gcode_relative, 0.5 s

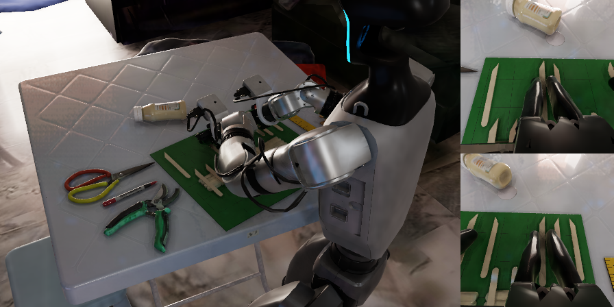R 359 -157 27, 72 -16 -68, -23 -97 -2, 8. L 387 -36 27, 72 -16 -68, -23 -97 -2, 8. Camera -216 632 746, 48 -60 -65, -78 -62 0

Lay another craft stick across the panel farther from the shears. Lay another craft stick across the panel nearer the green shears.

T1 G91 G1 X-29.8 Y12.7 Z-0.3 A-0.3 B0.0 C1.9 S0.0
T2 G91 G1 X-31.8 Y15.3 Z-0.9 A0.0 B0.0 C0.1 S0.0
